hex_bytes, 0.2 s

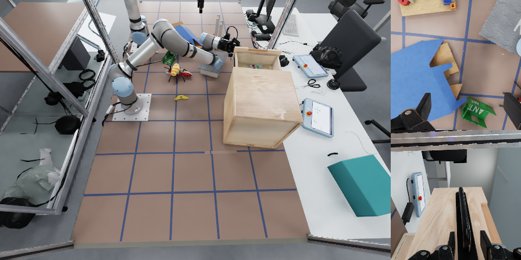R 341 739 1052, 88 0 -47, 1 -100 0, 35. L 44 646 1390, -3 100 -4, 13 -3 -99, 89. Camera 993, 2 87 49, 100 -2 0

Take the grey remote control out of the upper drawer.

8028037D9800800800986800800800800800800000
